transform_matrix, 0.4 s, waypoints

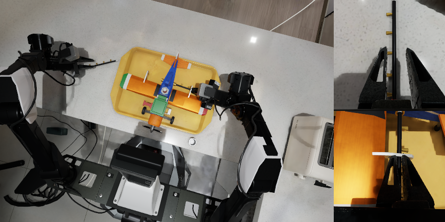R 441 -93 78, 11 80 -59, 99 -3 14, 5. L 436 346 34, 41 -68 -61, -85 -52 2, 21. Camera 275 -35 810, 8 3 -100, 29 -96 -1
right matrix: -0.095 0.989 0.113 0.441 0.601 -0.034 0.799 -0.093 0.794 0.144 -0.591 0.078; gripper: 0.005
left matrix: 0.331 -0.852 0.405 0.436 -0.513 -0.523 -0.681 0.346 0.792 0.017 -0.610 0.034; gripper: 0.021

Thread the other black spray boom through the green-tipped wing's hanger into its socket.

right matrix: -0.106 0.988 0.115 0.442 0.598 -0.029 0.801 -0.092 0.795 0.154 -0.587 0.079; gripper: 0.020
left matrix: 0.333 -0.853 0.402 0.436 -0.517 -0.522 -0.678 0.346 0.788 0.018 -0.615 0.034; gripper: 0.022
